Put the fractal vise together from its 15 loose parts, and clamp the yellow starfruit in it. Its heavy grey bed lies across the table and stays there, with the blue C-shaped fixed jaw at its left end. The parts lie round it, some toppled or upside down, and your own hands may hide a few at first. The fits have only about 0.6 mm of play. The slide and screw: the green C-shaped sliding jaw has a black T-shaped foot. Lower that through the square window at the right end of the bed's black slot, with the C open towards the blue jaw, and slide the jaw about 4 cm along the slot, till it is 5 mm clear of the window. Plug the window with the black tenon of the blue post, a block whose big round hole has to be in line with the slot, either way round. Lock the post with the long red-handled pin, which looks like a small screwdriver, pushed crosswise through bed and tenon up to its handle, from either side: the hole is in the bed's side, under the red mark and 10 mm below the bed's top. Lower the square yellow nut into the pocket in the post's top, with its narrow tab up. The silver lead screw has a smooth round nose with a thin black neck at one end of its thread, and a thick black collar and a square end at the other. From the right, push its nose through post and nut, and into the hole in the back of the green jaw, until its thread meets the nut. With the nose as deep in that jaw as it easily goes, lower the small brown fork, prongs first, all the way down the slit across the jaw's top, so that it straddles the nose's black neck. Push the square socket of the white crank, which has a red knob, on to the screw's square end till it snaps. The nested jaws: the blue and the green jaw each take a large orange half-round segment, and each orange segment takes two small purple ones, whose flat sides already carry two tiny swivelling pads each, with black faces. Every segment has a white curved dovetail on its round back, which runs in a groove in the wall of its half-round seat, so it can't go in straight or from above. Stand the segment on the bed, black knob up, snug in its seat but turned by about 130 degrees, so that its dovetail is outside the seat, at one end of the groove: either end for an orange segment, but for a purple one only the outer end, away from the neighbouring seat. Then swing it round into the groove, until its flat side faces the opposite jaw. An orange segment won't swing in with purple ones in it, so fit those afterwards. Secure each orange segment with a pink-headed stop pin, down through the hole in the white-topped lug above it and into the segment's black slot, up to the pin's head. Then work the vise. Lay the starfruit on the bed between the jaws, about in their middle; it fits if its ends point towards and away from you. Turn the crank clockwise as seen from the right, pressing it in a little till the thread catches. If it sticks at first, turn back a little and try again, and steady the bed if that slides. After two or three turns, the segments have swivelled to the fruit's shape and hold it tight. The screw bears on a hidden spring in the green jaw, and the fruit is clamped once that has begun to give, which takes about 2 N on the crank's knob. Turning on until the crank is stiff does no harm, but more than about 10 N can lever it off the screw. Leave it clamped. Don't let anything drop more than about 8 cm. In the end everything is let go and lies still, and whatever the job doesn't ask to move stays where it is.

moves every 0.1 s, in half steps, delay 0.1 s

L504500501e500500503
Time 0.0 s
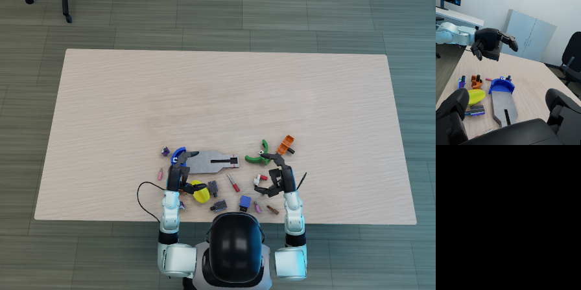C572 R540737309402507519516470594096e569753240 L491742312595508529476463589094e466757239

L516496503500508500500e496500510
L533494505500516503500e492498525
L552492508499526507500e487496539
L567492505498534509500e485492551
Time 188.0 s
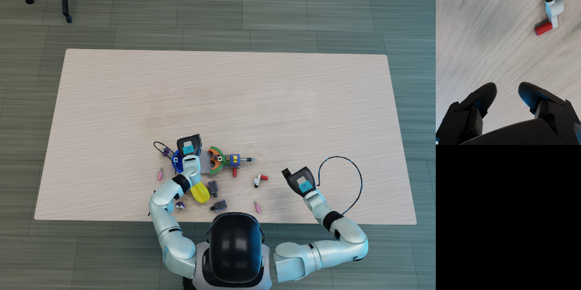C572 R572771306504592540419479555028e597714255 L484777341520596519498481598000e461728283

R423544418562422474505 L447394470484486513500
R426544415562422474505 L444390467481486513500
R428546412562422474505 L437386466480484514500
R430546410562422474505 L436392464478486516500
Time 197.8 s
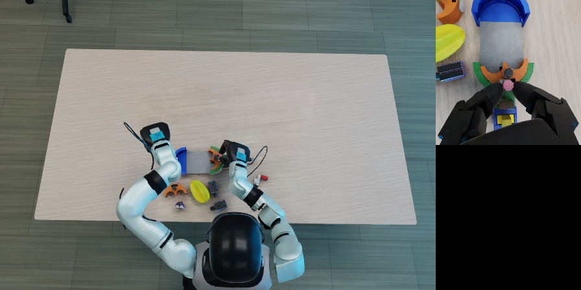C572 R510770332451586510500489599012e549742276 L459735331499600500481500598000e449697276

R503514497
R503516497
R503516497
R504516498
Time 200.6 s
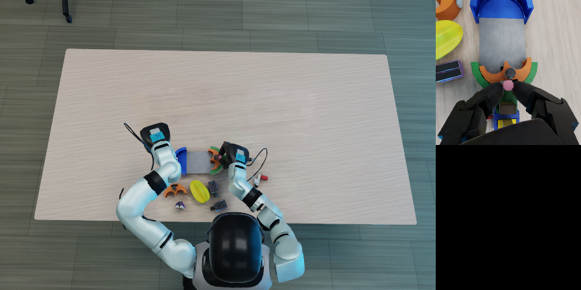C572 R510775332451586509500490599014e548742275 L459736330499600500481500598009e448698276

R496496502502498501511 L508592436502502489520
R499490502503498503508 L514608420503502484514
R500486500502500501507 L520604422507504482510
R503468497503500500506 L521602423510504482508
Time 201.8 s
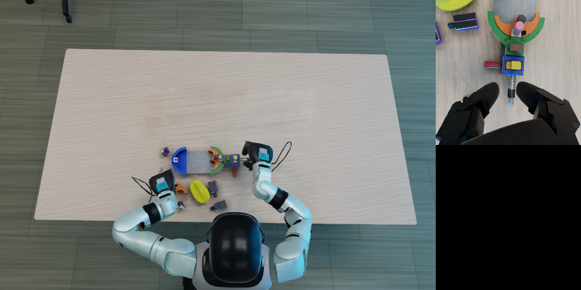C572 R538765328468595504487491599022e574736273 L463780303516599505483498599029e440723263

R636480483504474474505 L496508486494498500505
R637476486504474474505 L497510485494500500505
R635476487505472476505 L496508486494500500505
R633478490507474477505 L496506489496500502505
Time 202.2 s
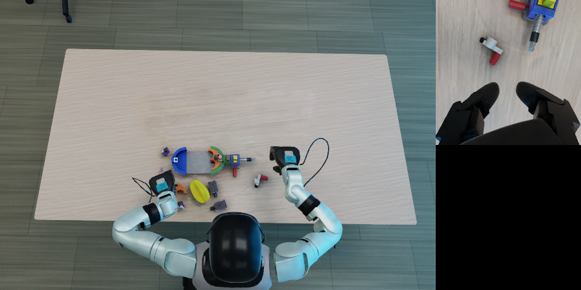C572 R560765324484599500472496596022e589728265 L463780303516599504483499599029e440723262

R637476494507478477505 L499504492497500500505
R602478498507484482505 L502502494497500500505
R574482500506490490505 L503502497498500499505
R539486504505496497505 L500500500500500500505
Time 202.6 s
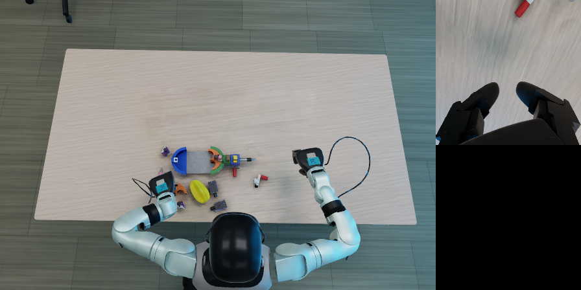C572 R580763321498600499458500591022e596718259 L462781302516599503483500599029e439723262

R524486505506500500505 L502500501501500498505
R515486507506504500505 L500500500500500500505
R513486509506504500505 L500500500500500500505
R513486509506506500505 L499500502500500500505
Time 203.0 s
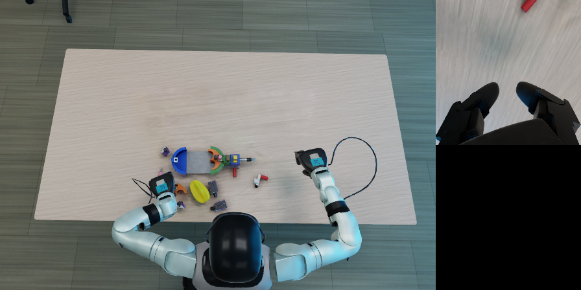C572 R583763321499600499455500590022e596717258 L463781302516599503483500599029e439723262

R513486509506504500505 L499500502500500500505
R510488506506504500500 L499500502500500500505
R507492504 L499500502502500501505
R504496501 L499498502502500501505
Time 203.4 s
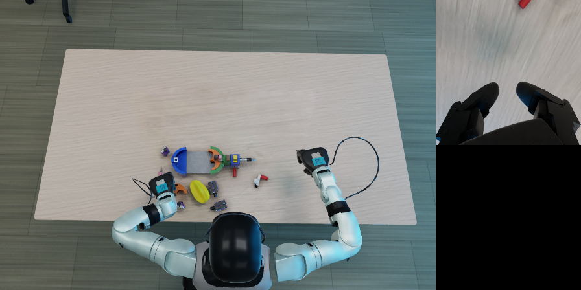C572 R584762322499600501457498590023e596717258 L463781302516599502483501599029e439723262

L499498502502500501505
L500500500500500500505
L500500500500500500505
L500500500500500500505
L502506501500500500505
L502510501500500500505
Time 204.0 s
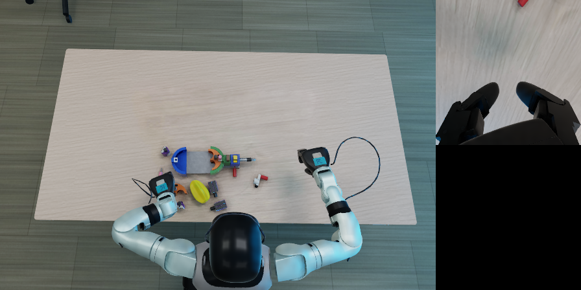C572 R584761322499600502457498590023e596717258 L463781302516599503483500599029e440723262

L502522501502500501505
L501532498500500500505
L501530498500500500505
L499522502500500500505
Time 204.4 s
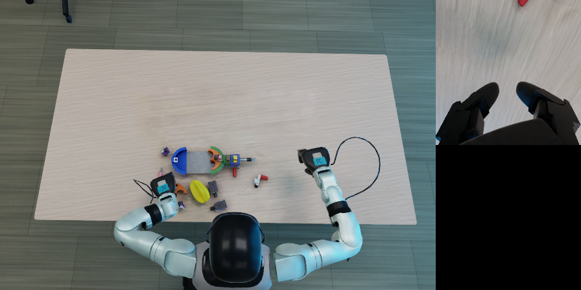C572 R584761322499600502457498590023e596717258 L463785302516599503483500599029e440726263

L500512500502500501505
L498506499500500500505
L500502497499500502469
L498502499499500502469
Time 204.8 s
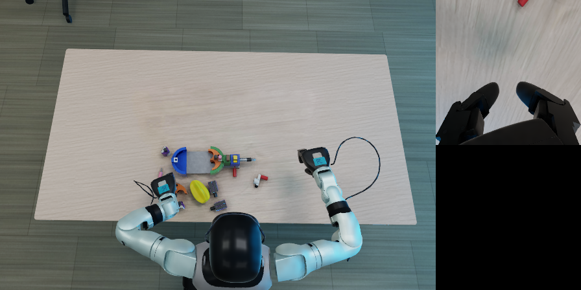C572 R584761322499600502457498590023e596717258 L463786302516599503483499598022e441727263

L500502497499500502481
L501502498500502500491
L501502498498502499491
L501502498498500499491
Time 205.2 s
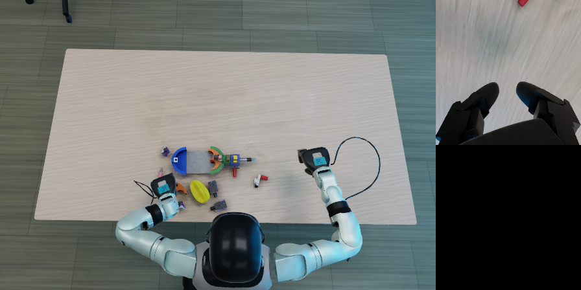C572 R584761322499600502457498590023e596717258 L463786302516599503483499599012e441727263

hold
hold
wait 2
L500496500
L500494500500500500491
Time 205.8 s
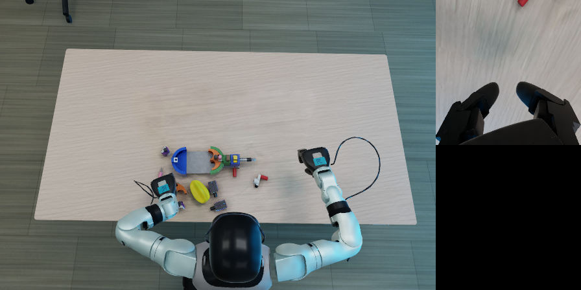C572 R584761322499600502457498590023e596717258 L463786302516599503483499599012e441727263

L500480500
L500468503
L504448511504504501491
L510440519504508501491
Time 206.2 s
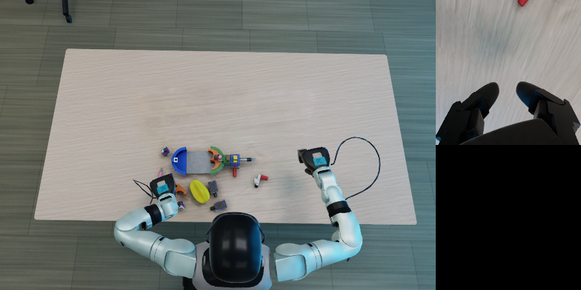C572 R584761322499600502457498590023e596717258 L463783302516599502483501599012e440724263

L516426527503516500491
L519418533503520500491
L532424552502534501491
L540438567500546503491
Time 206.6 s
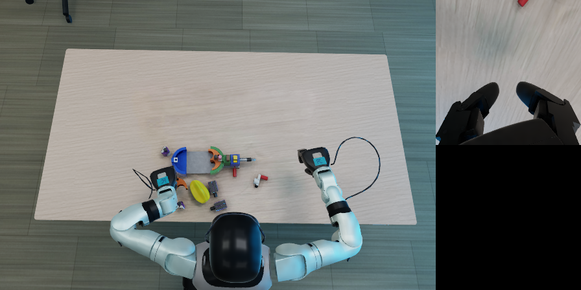C572 R584761322499600502457498590023e596717258 L466769308517599500495501600012e440717266

L549460587500560503491
L551476597499566504491
L545498595500564506491
L539510589503558505491
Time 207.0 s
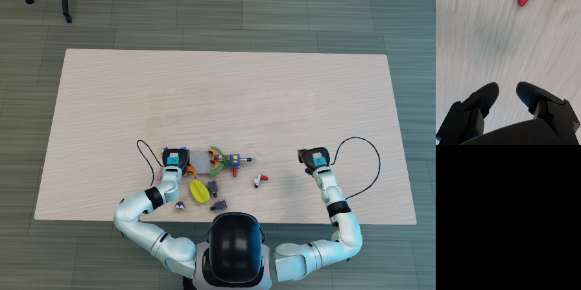C572 R584761322499600502457498590023e596717258 L476765321517598492527503596012e444713272

L525532566505542504491
L512540553506526502491
L499546531507512501491
L490544523507504501491
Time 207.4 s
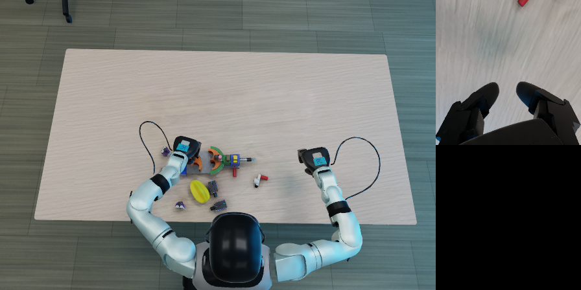C572 R584761322499600502457498590023e596717258 L481773330513598487549505587012e450718279

L480530520509502502491
L475516523510500501491
L476504522508500499491
L483496520506500500491
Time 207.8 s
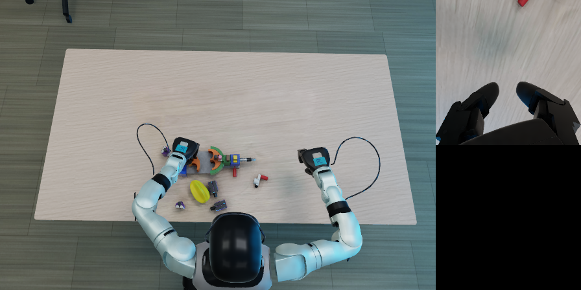C572 R584761322499600502457498590023e596717258 L478780331513598487550505586012e453723280

L493490515506502500491
L495490512
L499490510
L496490510
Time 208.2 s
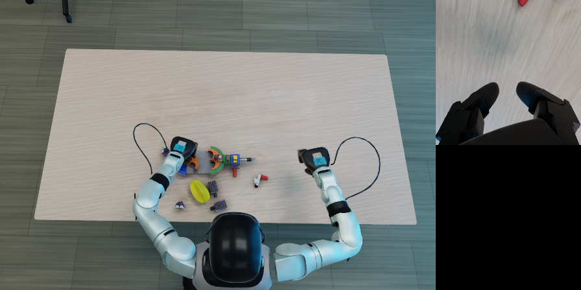C572 R584761322499600502457498590023e596717258 L477781332513598488551504586012e453723280

L499490510
L499490510
L499490510
L501492508
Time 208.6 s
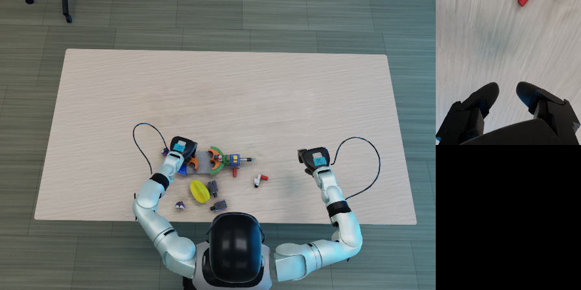C572 R584761322499600502457498590023e596717258 L477780333513598488551504586012e453723280

L500494506
L500496503
L500496503
hold
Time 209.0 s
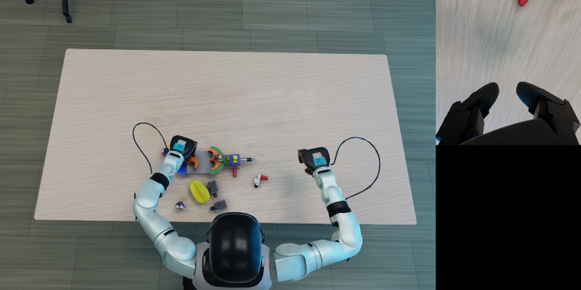C572 R584761322499600502457498590023e596717258 L477779334513599490551502586012e453723280

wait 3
L499502502503498500491
L499504504
L496508507507500498491
L495512506507500498491
L496512502
L497508503
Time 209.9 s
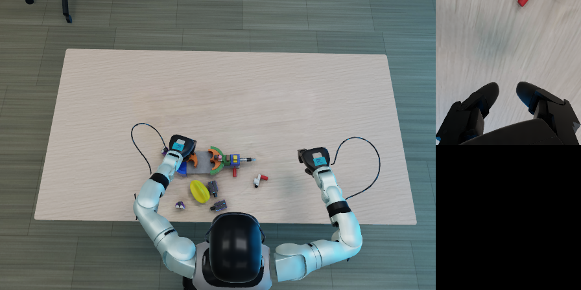C572 R584761322499600502457498590023e596717258 L476780335514599494550498586012e453724280

L497506503
L497506503
L496504505
L496504505
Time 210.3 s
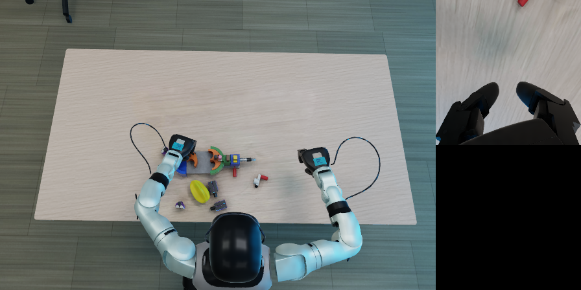C572 R584761322499600502457498590023e596717258 L476781335514599494551498586012e454725281

L500500500
L500500500500500500491
hold
hold
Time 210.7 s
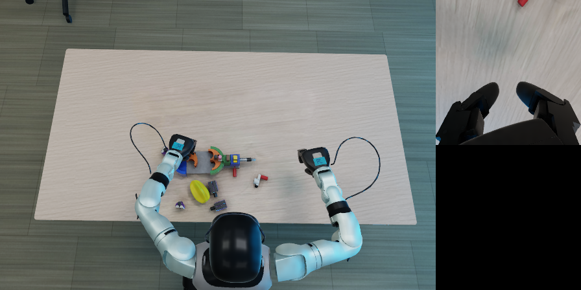C572 R584761322499600502457498590023e596717258 L476781336514599493551498586012e454725281

L497502500
L494502500500496500491
L492502501500488500491
L490502502500478500491
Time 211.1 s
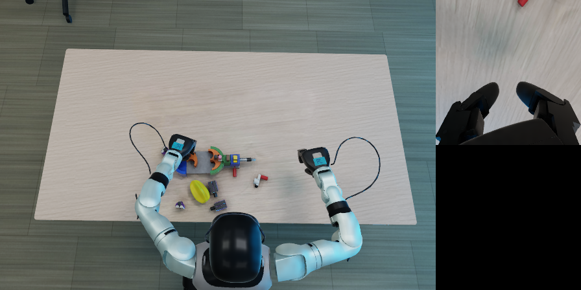C572 R584761322499600502457498590023e596717258 L476781336515599493551498586012e454725281

L489500501500470500491
L487500502500466500491
L487500500500466500491
L489502501501466498491
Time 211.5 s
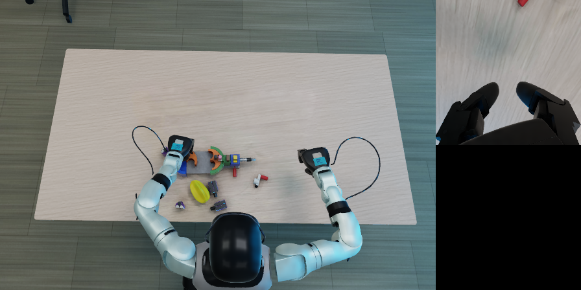C572 R584761322499600502457498590023e596717258 L475781336515599496536499593012e454725280

L490502499501466498491
L490502499500466500491
L493500499500466500491
L493500499500468500491
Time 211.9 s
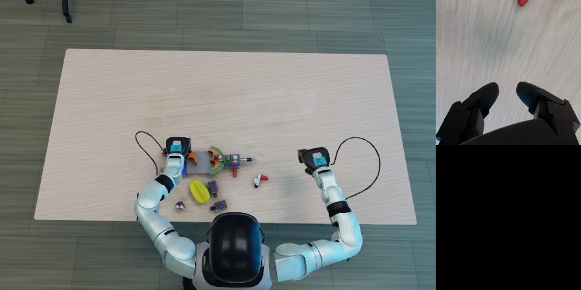C572 R584761322499600502457498590023e596717258 L474781336516599499519498598012e454725280

L490502496501468498491
L491502495501468498491
L492502493500472500491
L494502495500476500491
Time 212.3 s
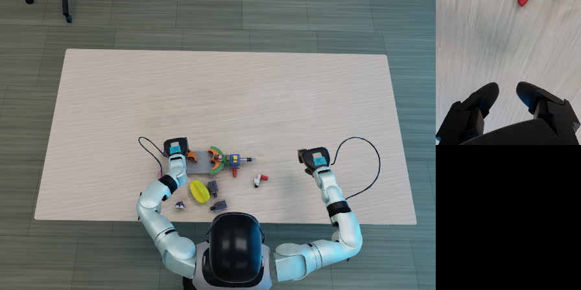C572 R584761322499600502457498590023e596717258 L473781336517599502501498600012e455727281

L495502496499486502491
L500500500500500500491
L500500500500500500491
hold
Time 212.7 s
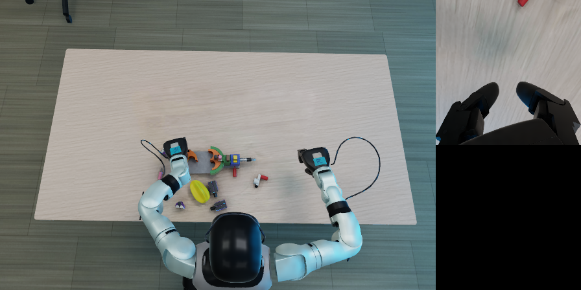C572 R584761322499600502457498590023e596717258 L473780336517598504494497600012e456727281

hold
hold
L500500500500500500520
L500500500500500500520
L500500500500500500516
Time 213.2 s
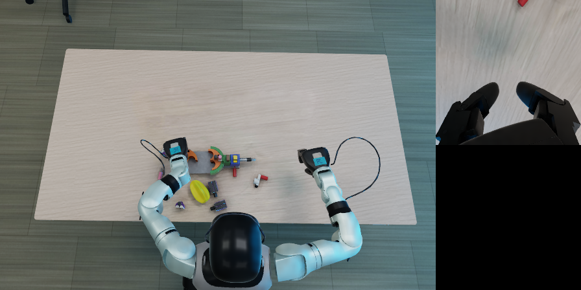C572 R584761322499600502457498590023e596717258 L473780336517599504494497600015e456727281

L501502498500500500511
L501496498500500500509
L500490497500500500507
L501478496498502499506
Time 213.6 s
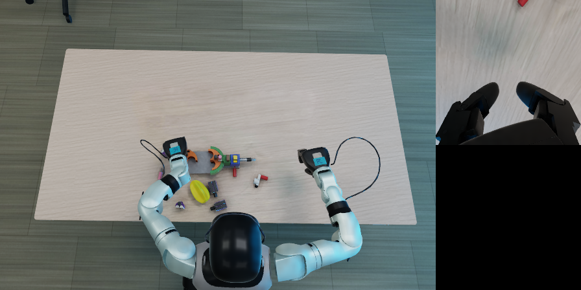C572 R584761322499600502457498590023e596717258 L472780336516599505493496600022e456727281

L503468497498502499506
L503472497498500499506
L504482495497500497505
L504492495497500497505
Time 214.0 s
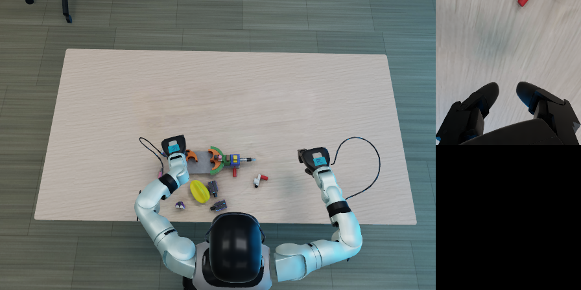C572 R584761322499600502457498590023e596717258 L472775336516599505493496600023e454724281

L503496497498500499505
L504500498498502499505
L504500498498502499505
L501500498498500499505
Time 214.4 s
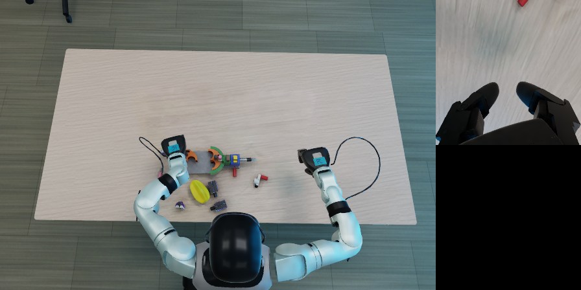C572 R584761322499600502457498590023e596717258 L472774336516599505493496600023e454723281

L501502498500500500505
L501502498500500500505
L505492497498504506475
L507484495497506513475
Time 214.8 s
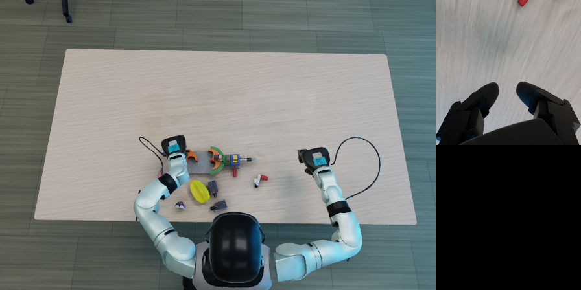C572 R584761322499600502457498590023e596717258 L472773336516599504493497600018e455722282

L522480487490518536484
L531484479484528558500
L545510470477540578500
L540536466475542590500
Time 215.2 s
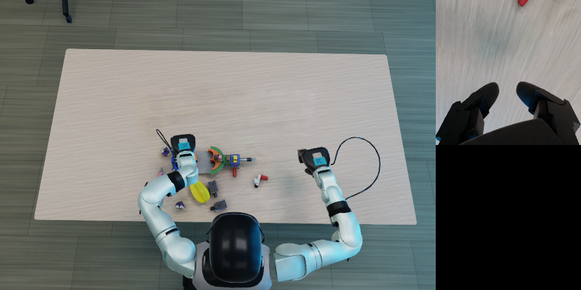C572 R584761322499600502457498590023e596717258 L479769334496600498507503600000e460719286

L526558473479536582500
L510564482485528572500
L493556496495514546500
L487550502501508527500
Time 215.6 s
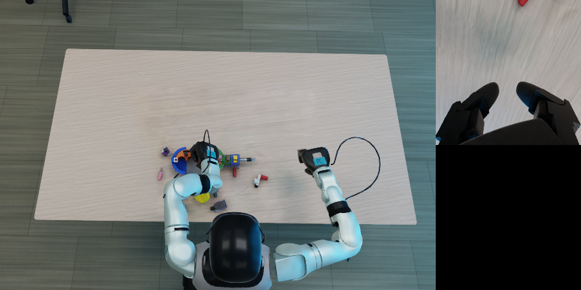C572 R584761322499600502457498590023e596717258 L488781328451587491526525593000e478722291

L482534506502500513500
L491522508503502508500
L493508508503502505500
L493504505503502505500
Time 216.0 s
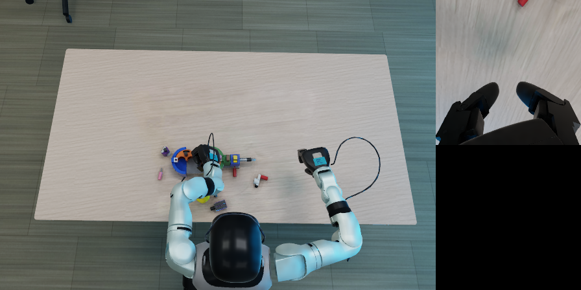C572 R584761322499600502457498590023e596717258 L487786328448585490524526593000e481726289

L495502503502504504500
L495502503503502505500
L495502503502502504500
L493500502
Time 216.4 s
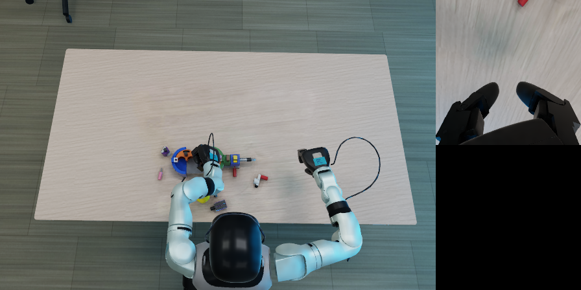C572 R584761322499600502457498590023e596717258 L487786328447584491524525594000e482727289

L496500502
L496500502
hold
hold
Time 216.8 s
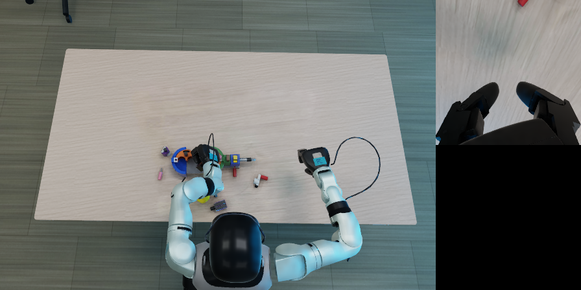C572 R584761322499600502457498590023e596717258 L486786328446584491525526593000e482727289

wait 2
L499500502
L496500502
L495500503
L493500505
L492500506
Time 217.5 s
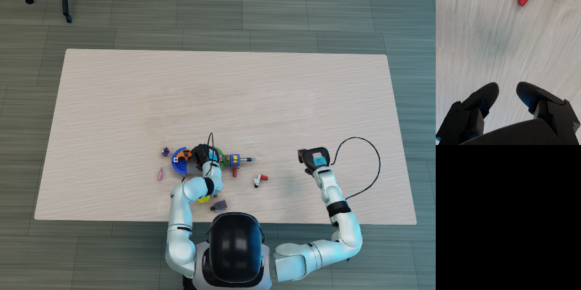C572 R584761322499600502457498590023e596717258 L486786329446584491525526593000e481727289

L492500506
L500500500
L500500500500500500500
hold
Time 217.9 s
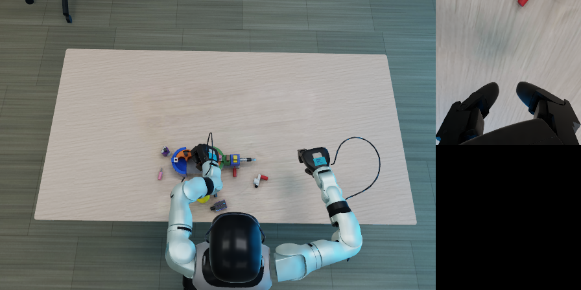C572 R584761322499600502457498590023e596717258 L486786329446584491525526593000e481727289

hold
hold
L497498503
L496498505
L496498510
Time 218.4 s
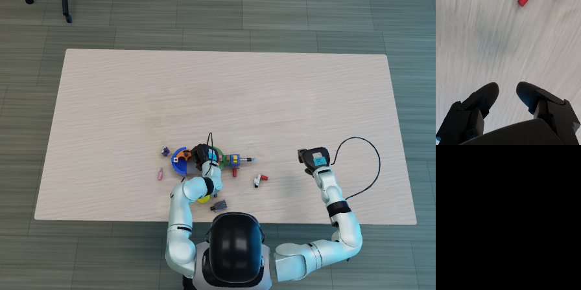C572 R584761322499600502457498590023e596717258 L486786329446584491525526593000e481727289

L497498516
L497498516
L500500500500500500500
L500500500
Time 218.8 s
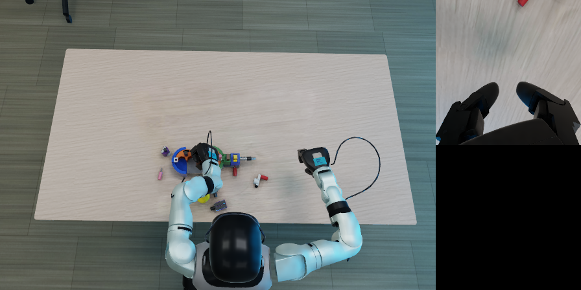C572 R584761322499600502457498590023e596717258 L486787329446584489525528593000e482728289

hold
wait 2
L500494500
L500490500
L501478498504500498500
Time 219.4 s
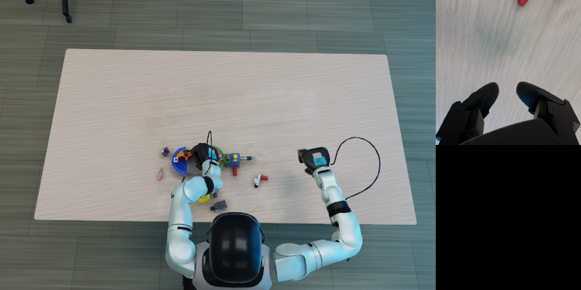C572 R584761322499600502457498590023e596717258 L486787329446584490525528593000e481727289

L501468498507498498500
L505466497521498494500
L508470497532498491500
L507486495538498490500
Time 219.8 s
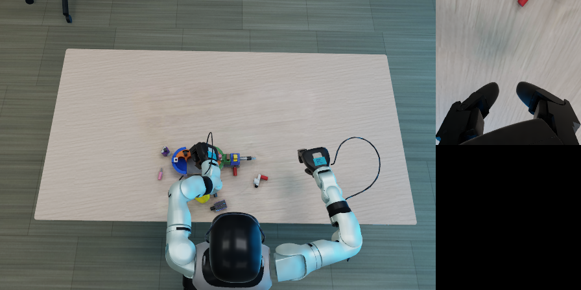C572 R584761322499600502457498590023e596717258 L485781329448585499525517595000e479726290

L508498497536500492500
L507514501524500494500
L509524505514502496500
L506522505507500498500
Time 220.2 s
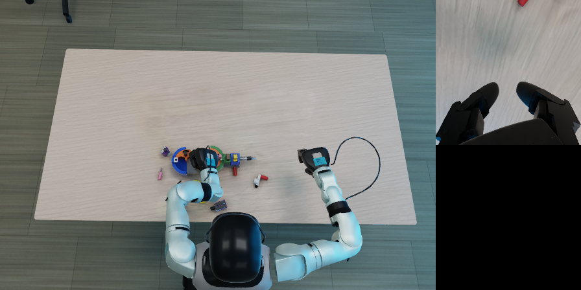C572 R584761322499600502457498590023e596717258 L486784329450586511525502597000e478731287

L503516505
L503508503
L504504501
L504502498
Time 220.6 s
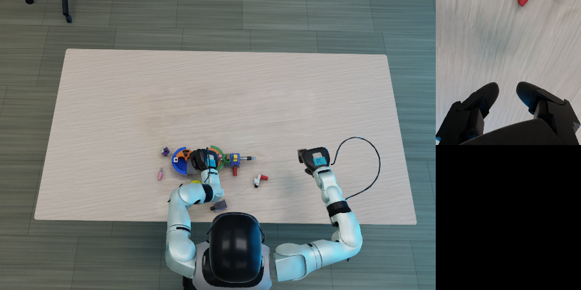C572 R584761322499600502457498590023e596717258 L486786329450586512525500597000e479733286

L504502498
L506500500
L504502498
L504502498
hold
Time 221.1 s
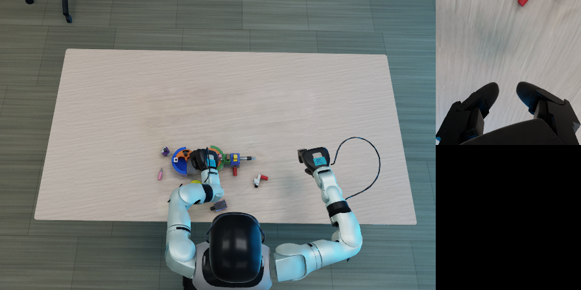C572 R584761322499600502457498590023e596717258 L486786329451586513525500597000e479734286

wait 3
L499500502
L496500502
L493500505
L489498506
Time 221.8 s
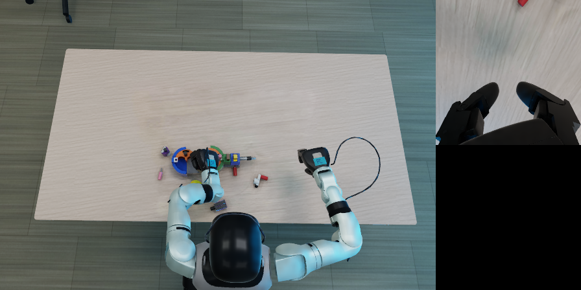C572 R584761322499600502457498590023e596717258 L486786329451586513525500597000e479734286

L490498505
L489496506
L489496506
L491498508
